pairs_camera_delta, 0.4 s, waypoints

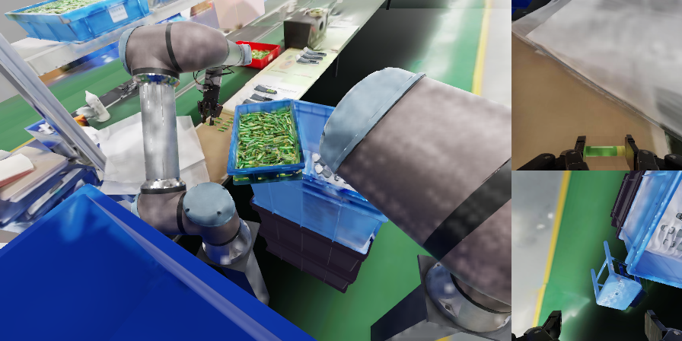R 593 -245 474, 24 26 93, -95 -12 28, 88. L -232 -233 1132, -18 94 28, -85 -29 44, 44. Camera 670, -14 -67 -73

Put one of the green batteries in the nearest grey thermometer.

L: position x=+144 y=-68 z=+10 rotation rx=+20.1 ry=+3.9 rz=-9.3 grip=-40
